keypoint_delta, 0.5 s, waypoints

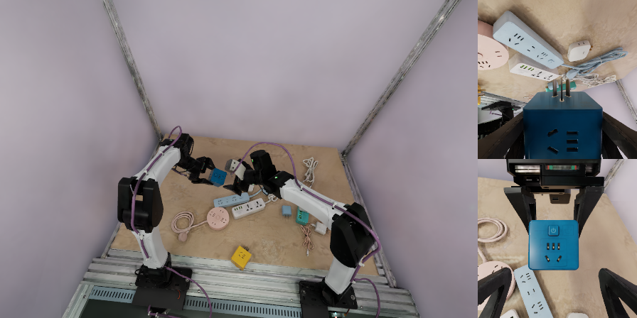R -20 657 444, -78 52 34, 25 -24 94, 83. L -93 695 471, 70 72 0, 25 -24 94, 60. Camera 871, 2 77 64, 100 -3 0

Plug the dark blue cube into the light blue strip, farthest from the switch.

R461528517499503498501498506 L500500500490510462510490538
